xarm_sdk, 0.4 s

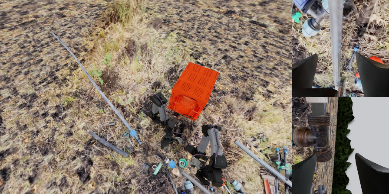R 220 38 171, 83 55 -5, 0 10 99, 68. L 192 390 193, 32 -10 -94, -93 -21 -30, 66. Camera 557 176 1324, -42 -42 -81, -71 70 0
right.set_servo_cartesian([219.6, 38.1, 170.9, 93.0, 5.0, 123.6])
right.set_gripper_position(660)
left.set_servo_cartesian([192.3, 390.1, 192.9, -162.6, -9.1, -80.3])
left.set_gripper_position(644)

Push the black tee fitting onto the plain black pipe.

right.set_servo_cartesian([211.6, 26.7, 187.5, 92.3, 3.8, 123.5])
right.set_gripper_position(663)
left.set_servo_cartesian([198.4, 393.4, 219.6, -159.6, -8.5, -82.2])
left.set_gripper_position(651)
